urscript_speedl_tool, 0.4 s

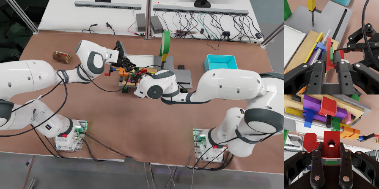R -20 815 507, -24 68 69, -94 3 -35, 37. L -45 758 529, 72 68 14, 33 -16 -93, 18. Camera 1113, 1 91 41, 100 -1 0

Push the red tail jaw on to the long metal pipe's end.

speedl(in_tool([0.001, -0.002, -0.001, 0.00, 0.00, 0.00]), a=5) # right
rq_move(255) # right
speedl(in_tool([-0.001, 0.000, -0.001, 0.00, 0.00, 0.00]), a=5) # left
rq_move(205) # left
